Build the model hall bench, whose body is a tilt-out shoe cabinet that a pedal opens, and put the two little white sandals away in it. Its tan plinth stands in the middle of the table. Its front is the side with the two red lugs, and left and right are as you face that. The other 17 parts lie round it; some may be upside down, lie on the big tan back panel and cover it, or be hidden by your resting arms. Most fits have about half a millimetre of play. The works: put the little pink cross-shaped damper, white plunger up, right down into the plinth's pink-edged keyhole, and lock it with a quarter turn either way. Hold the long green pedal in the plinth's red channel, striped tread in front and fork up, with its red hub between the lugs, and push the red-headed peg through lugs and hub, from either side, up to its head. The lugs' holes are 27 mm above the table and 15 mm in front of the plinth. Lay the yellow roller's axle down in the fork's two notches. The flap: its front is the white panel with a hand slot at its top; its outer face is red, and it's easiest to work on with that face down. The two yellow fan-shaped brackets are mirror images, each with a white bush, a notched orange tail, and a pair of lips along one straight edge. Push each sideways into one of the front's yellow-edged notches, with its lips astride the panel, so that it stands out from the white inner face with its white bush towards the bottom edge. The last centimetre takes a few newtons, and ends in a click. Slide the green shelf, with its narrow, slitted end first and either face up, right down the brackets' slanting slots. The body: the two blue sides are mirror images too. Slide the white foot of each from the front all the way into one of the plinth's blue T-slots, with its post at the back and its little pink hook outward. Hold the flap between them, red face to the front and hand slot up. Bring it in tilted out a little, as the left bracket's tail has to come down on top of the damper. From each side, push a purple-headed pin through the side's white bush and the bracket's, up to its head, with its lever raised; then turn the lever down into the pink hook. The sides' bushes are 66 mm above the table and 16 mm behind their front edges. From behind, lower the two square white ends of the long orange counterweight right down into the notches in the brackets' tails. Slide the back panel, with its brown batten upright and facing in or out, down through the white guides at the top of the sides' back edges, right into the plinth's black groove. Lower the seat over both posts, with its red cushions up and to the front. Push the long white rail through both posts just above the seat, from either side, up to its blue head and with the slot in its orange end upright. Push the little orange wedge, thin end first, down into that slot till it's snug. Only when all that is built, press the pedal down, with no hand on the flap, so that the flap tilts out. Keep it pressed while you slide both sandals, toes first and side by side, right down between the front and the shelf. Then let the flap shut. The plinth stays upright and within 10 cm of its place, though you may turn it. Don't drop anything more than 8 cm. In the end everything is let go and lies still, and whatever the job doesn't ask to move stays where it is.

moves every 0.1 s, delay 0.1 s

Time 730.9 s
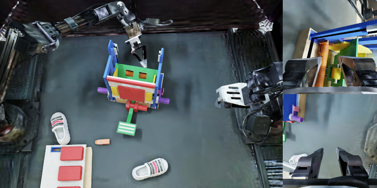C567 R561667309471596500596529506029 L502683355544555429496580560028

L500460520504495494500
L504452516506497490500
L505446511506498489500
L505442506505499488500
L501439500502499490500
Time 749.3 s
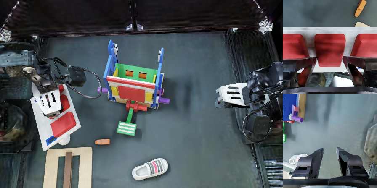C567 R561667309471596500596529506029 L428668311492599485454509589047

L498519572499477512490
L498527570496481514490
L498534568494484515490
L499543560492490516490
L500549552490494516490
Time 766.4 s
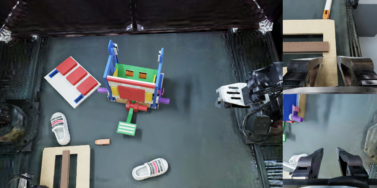C567 R561667309471596500596529506029 L428702243570571504496499600024

L503498500
L502498499
L502497499
L502498499
L502498499
L502498499
L502498500
L502498499
L502497499
L502497499
L502497499
L502498500
L501498499
L501498499
L501498499
L501498499
L501498499
L507492498
L513486496498499500490
L526475496
L536468496
L544459498
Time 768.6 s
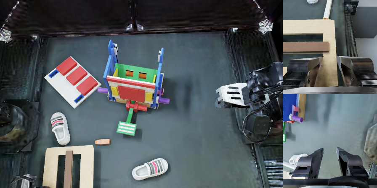C567 R561667309471596500596529506029 L434696243570571504496498600024

L547455501497499500490
L548452503496499500490
L548451505495499499490
L546449509495499499490
L545447511494499499490
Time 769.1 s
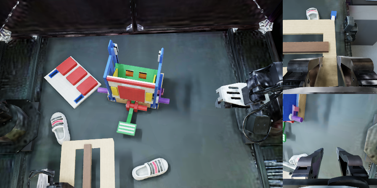C567 R561667309471596500596529506029 L454678245570571504495499600024

L544446514493499499490
L543445516492500499490
L541447521492500499490
L540445523491500499490
L537445527490499499490
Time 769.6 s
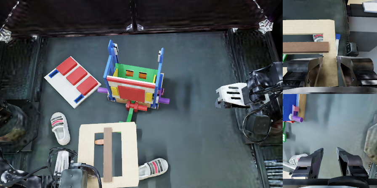C567 R561667309471596500596529506029 L471658255569572500496504600024

L534445530489500499490
L532444533488500498490
L530445535487500498490
L529447539486500499490
L528450541485500499490
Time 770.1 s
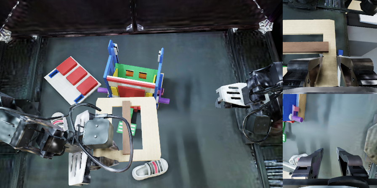C567 R561667309471596500596529506029 L485638270567573490497517599024

L525452544484500499490
L523455545484500499490
L521456548483501499490
L519456549482501499490
L516458552480501499490
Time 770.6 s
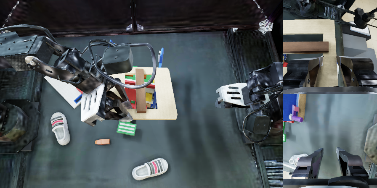C567 R561667309471596500596529506029 L493620291566570473498537593024

L513459553479502498490
L509463555478502498490
L507466557477502498490
L504470558475503498490
L502474559473504498490
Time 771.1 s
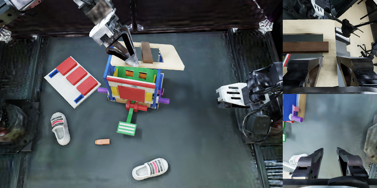C567 R561667309471596500596529506029 L497607317564559451498565576024

L497479558472504498490
L494483556472504498490
L492488549473504498490
L491492543475503498490
L491495534477503497490
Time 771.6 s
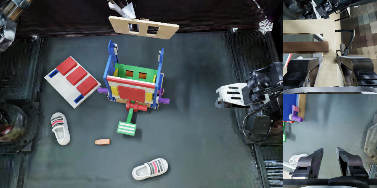C567 R561667309471596500596529506029 L494604342561535429499590543024

L491497530479503497490
L492499525481502498490
L492502522482502498490
L493501518484502498490
L494502515485501498490
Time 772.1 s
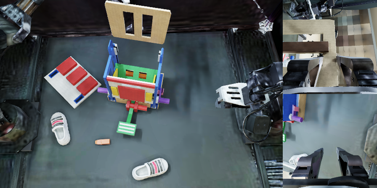C567 R561667309471596500596529506029 L491607355558513420499599515024

L495500512489500498490
L496497508492500498490
L498494503495500497490
L501493499497500497490
L500491498498500497490
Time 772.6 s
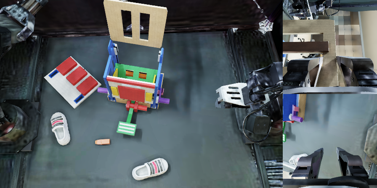C567 R561667309471596500596529506029 L490610358557503418499600504024

L500492498
L500492498499500497490
L500492498
L500491498
L500491498499500497490
L500491498
L500491497499500497490
L500490497499500497490
L500491497499500497490
L500491497
L500490498499500497490
L500490498499500497490
L500491498499500497490
L500490497499500497490
L500490498499500497490
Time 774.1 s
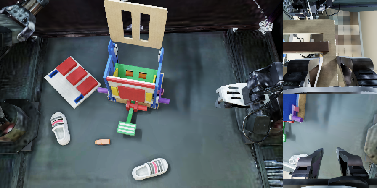C567 R561667309471596500596529506029 L490611358557503418499600503024

L500489497500500496490
L499489497499500497490
L499489497500500497490
L500489497500500496490
L500489498500499496490
L499489497500499496490
L499489497500500496490
L499489496500500497490
L499488497500500497490
L500488496499500495490
L499488496498499494490
L499492496497499495490
L498494495498500496490
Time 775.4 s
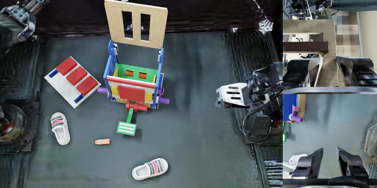C567 R561667309471596500596529506029 L490612359557501418500600501024

L497491493499500496490
L496490492500500495490
L496490493500500496490
L497488495500500496490
L499487495501500496490
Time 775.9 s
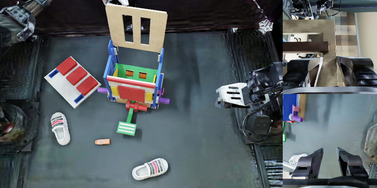C567 R561667309471596500596529506029 L490615359557499418500600499023

L499486496501500496490
L499487496501500496490
L498487496500500496490
L498487496501500496490
L499487496500499496490
L499487495501500496490
L499486496501500496490
L499486495501500496490
L499486496501499496490
L499487496500499496490
L498486496500500496490
L498486496500500496490
L498486495501500496490
L499486495500500496490
L499486496500500496490
L498486496501500496490
L499486496500499496490
L499486496500499496490
L499486496501500496490
L498485495501500496490
L498486495500500496490
L499486496500500496490
L499486496500500496490
L498486496501500496490
L499487496500499496490
L497486494500500495490
L496484492500500494490
L496485491500500494490
L496486492500500494490
L497488492501500494490
